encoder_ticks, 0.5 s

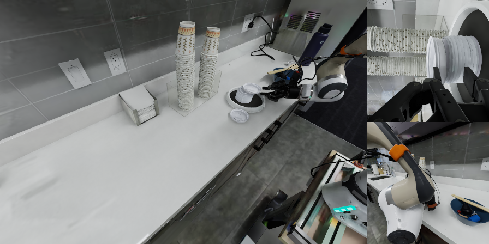R joints -41 25 -6 -131 95 98 111, 524 -203 80, 81 57 -12, -8 -10 -99, 35. Camera 271 601 579, 52 -43 -74, -63 -77 0
1582,2333,1975,553,3129,3160,3315,35

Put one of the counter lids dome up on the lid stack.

1569,2328,1980,545,3113,3137,3336,35
